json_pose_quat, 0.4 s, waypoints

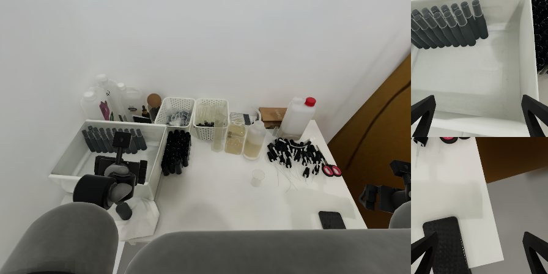R 323 -462 132, 41 -12 -91, -29 -96 0, 89. L 433 294 176, 74 15 -66, 1 -98 -21, 89. Base. Camera 63 57 696, 69 -2 -73, -1 -100 1
{"right": {"position": [0.323, -0.462, 0.132], "rotation": [0.033, 0.966, -0.142, 0.215], "gripper": 0.089}, "left": {"position": [0.433, 0.294, 0.176], "rotation": [0.097, -0.909, 0.037, -0.403], "gripper": 0.089}, "base": [0.000, 0.000, 0.000]}

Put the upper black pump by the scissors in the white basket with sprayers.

{"right": {"position": [0.323, -0.463, 0.132], "rotation": [0.033, 0.966, -0.143, 0.215]}, "left": {"rotation": [0.098, -0.909, 0.037, -0.403]}, "base": [0.018, 0.010, 0.000]}
